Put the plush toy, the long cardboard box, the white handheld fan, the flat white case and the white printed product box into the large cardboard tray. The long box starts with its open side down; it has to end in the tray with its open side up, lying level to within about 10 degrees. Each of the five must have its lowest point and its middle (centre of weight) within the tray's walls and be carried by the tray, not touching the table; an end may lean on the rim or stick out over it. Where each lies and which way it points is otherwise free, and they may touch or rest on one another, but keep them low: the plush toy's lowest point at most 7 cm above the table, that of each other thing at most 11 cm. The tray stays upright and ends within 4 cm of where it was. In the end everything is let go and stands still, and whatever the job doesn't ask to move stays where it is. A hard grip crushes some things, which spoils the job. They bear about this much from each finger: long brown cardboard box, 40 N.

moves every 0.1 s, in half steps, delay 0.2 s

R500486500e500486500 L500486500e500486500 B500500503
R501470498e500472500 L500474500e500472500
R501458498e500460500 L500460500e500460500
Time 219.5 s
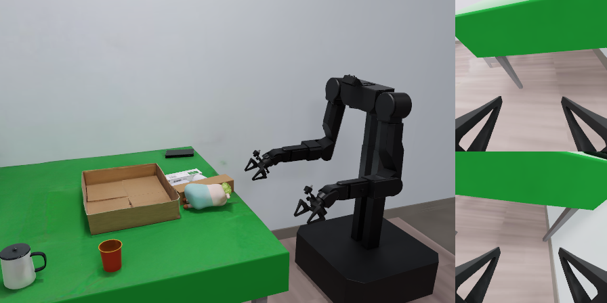C519 R524724784419553477464487592099e631699833 L575721657424551460461513591099e686699696

R501446498e500448500 L500448500e500448500
R501438498e500440500 L500440500e502440501
R501432498e500432500 L502434501e502432501
R499424497e500424500 L500426500e502424501
R499416497e500416500 L498418499e502416501
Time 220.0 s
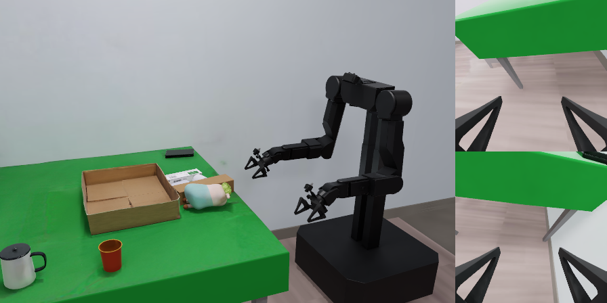C519 R524720784419554477464487592099e631696833 L575718656425552460460513591099e686696696

R499416497e501408498 L498418499e501408503
R499416493e502402494 L499416497e501400503
R501418492e503394493 L500414496e501392503
R501418492e506386491 L498414495e500386504
R500416494e506380491 L497414497e500378506
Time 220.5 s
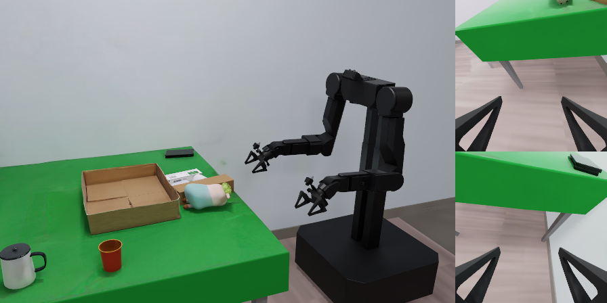C519 R524712785419555478465487593099e631692834 L575709657425552460460513591099e687692696

R500418494e508372490 L497414497e498370510
R499430491e510378487 L495426496e497378512
R499444491e510386485 L495440496e498384514
R501440492e511378483 L498438495e498376514
R501446492e511384483 L497444497e498382514
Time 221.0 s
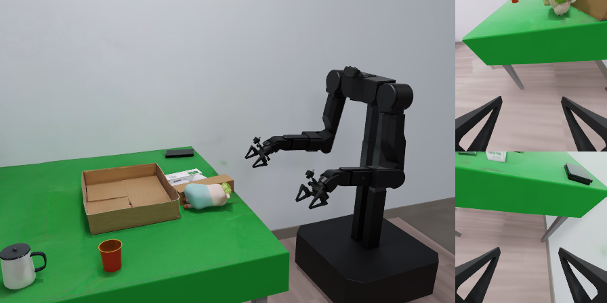C519 R524705785419554477465486593099e630688835 L575702657425552460460513591099e687688695

R501438492e511376483 L497436497e498374514
R501444492e511382483 L497444497e498380514
R501436492e511374483 L498434495e498372514
R501442492e511380483 L498440495e498378514
R499448491e511386483 L496446494e498384514
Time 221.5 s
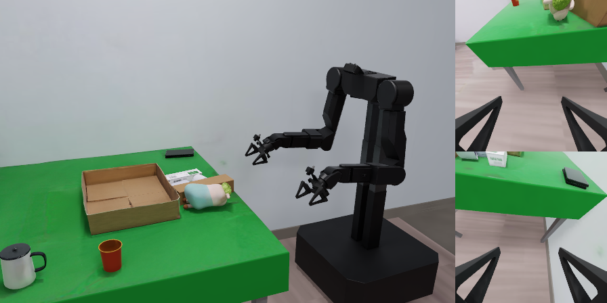C519 R525702785419554478465486593099e630684835 L575699657425552460460513591099e687684694

R501442492e511378483 L498438495e498376516
R501448492e511384483 L498444495e498382516
R501440492e511376483 L498434495e498374516
R501446492e511382483 L498442495e498380516
R501438492e511374483 L498434495e498372516
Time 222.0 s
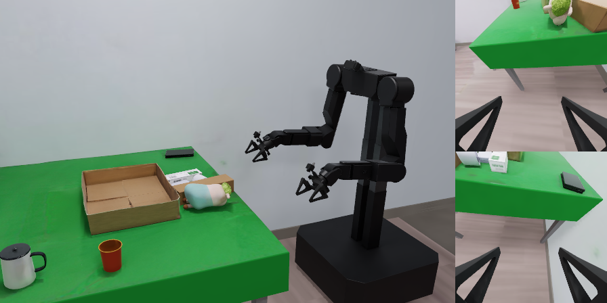C519 R524697785419554477465486593099e630680835 L575695657425552460460513591099e687680694

R501444492e511380483 L498440495e498378516
R499450491e511386483 L496446494e498384516
R501442492e511378483 L498438495e498376516
R501448492e511384483 L498444495e498382514
R501440492e511376483 L498434495e498374516
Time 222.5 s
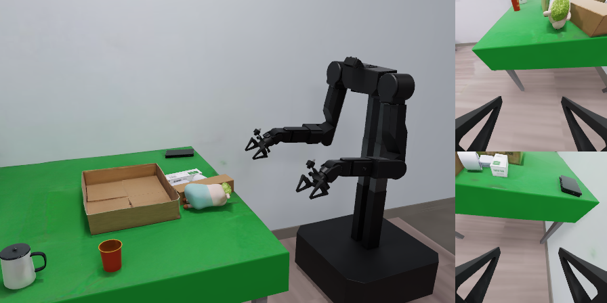C519 R524694785419554477465486593099e630677835 L575691657425552460460513591099e687677694

R501446492e511382483 L498442495e498380516
R501438492e511374483 L498434495e498372516
R501444492e511380483 L498442495e498378516
R499450491e511386483 L496446494e498384516
R501442492e511378483 L498440495e498376516
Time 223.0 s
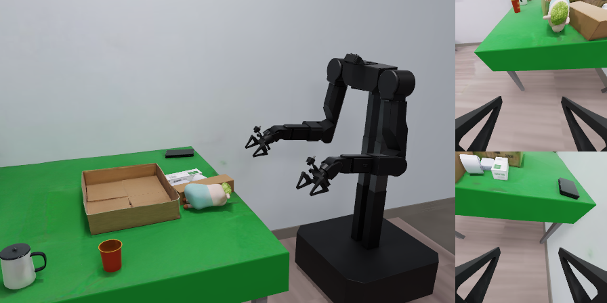C519 R525690785419554478465486593099e630673835 L576687657425552460460513591099e687673694

R501448492e511384483 L500444496e498382516
R501444492e511380483 L498438495e498378516
R501450492e511386483 L498446495e498384516
R501454492e511392483 L498452495e498390516
R501462492e511398483 L498458495e498396516
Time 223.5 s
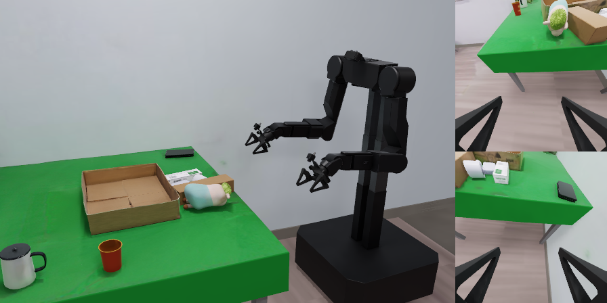C519 R524686785419554477465486593099e630669835 L575683657424552460460513591099e687669694

R502468494e510404485 L500466496e498402516
R502470494e510410485 L501466498e498408514
R503468493e510416485 L501466498e498414514
R502468494e510420487 L501466498e499420513
R501466498e508426490 L501468498e499426513
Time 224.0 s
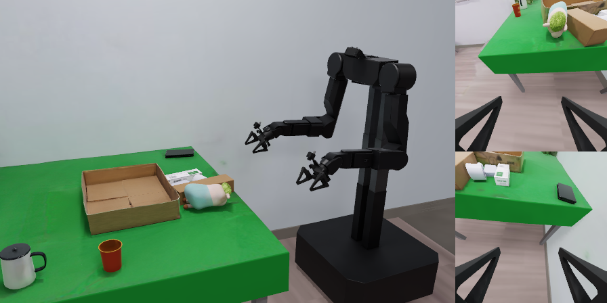C519 R524685784419554477465487593099e630665835 L575682657424551460461513591099e687665694

R500468500e507432492 L502468501e499432513
R500466500e506436491 L501468503e499438513
R501468503e505442493 L498468506e497444512
R498466504e504448495 L498468504e498448510
R499466502e503454497 L499468502e500454504
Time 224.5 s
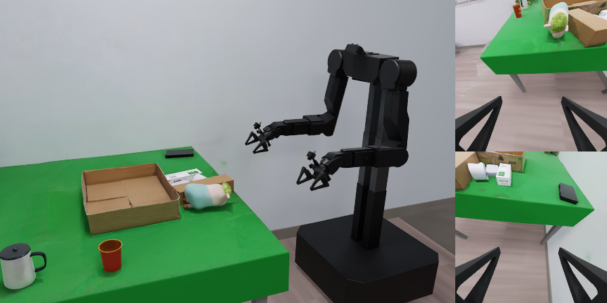C519 R524685783419554476464487592099e631662834 L575682656424551459460514591099e687662695

R500466500e501458498 L500468500e501458503
R500468500e502464501 L499470502e499464502
R500474500e500470500 L499474502e499470502
R500480500e500476500 L499478502e499476502
R500486500 L499484502e499482502
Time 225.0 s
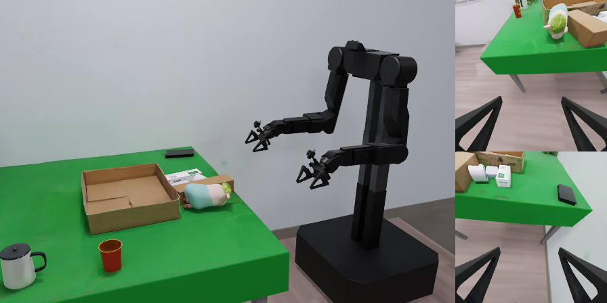C519 R524682784419554476464487592099e631658833 L575680656425552459460514591099e686658696

R500492500 L498490499
R500496500 L497494501
hold
hold
R506496500 L505496504
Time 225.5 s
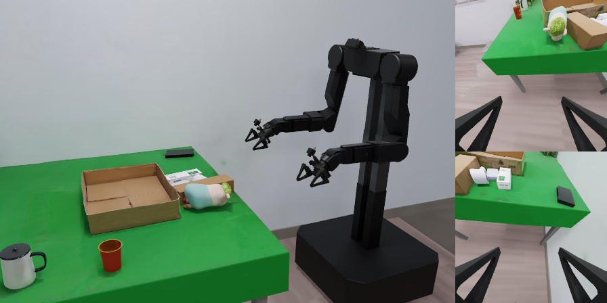C519 R524681784419554476464487592099e632657834 L575678656425552459460514591099e688656696

R512494503501500498500 L510494508500500500500
R534486507500500496500 L528488522503500497500
R550478510498500495500 L541480532505502498500
R572468514499500493500 L558470543508502497500
R585460515497500490500 L568462549509500495500
R597448516495500491500 L577450560510500497500
R603444518497500490500 L583446566512500498500
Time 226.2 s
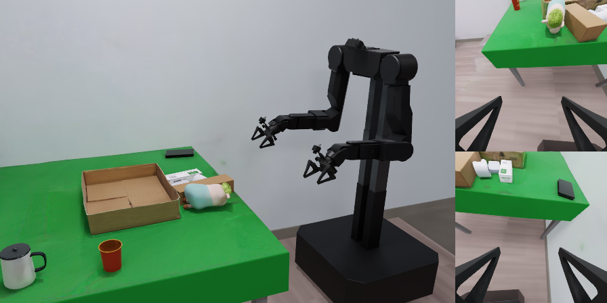C519 R538677786424561477463489592099e641657837 L587675663429560462462512591099e697656700

R605442519497500490500 L586444565510500497500
R604440516495500491500 L587446563510502496500
R603440518495500491500 L584444564510502496500
R605442519496500490500 L585446563510500496500
R596444518497502492500 L579448560510500497500
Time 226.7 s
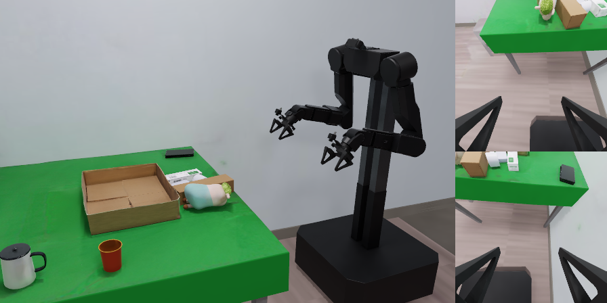C519 R564667791433570477462494592099e660654843 L609666679435570469463506593099e714654709

R591448515497502492500 L574452556510500497500
R575458511497500492500 L561460546507500499500
R561462510498500495500 L547466539506500500500
R539474505 L531476525
R527480502 L518482518504500502500
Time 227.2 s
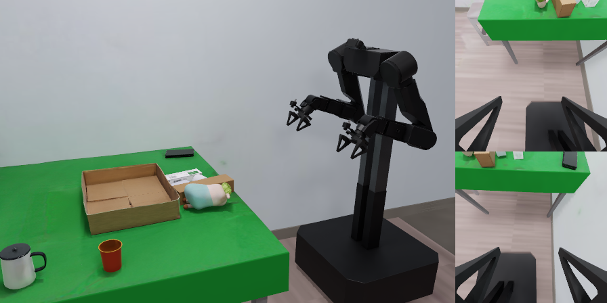C519 R584659795440576477462498593099e675649846 L626658691440575474463502593099e727649717

R514490502 L508490512
R509494499 L503494508
R505496498 L500496504
R505496498 L500498504
R505496498 L500496506
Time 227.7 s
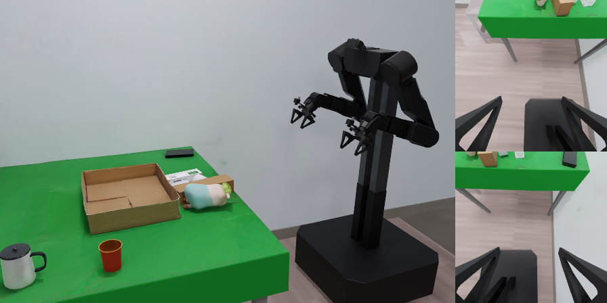C519 R587657796440576476463499593099e678648847 L629656693440576475462501593099e730648720

R504496500 L500498506
R503498499 L500498504
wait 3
B505499501
B510498501
B514498502
B518497502
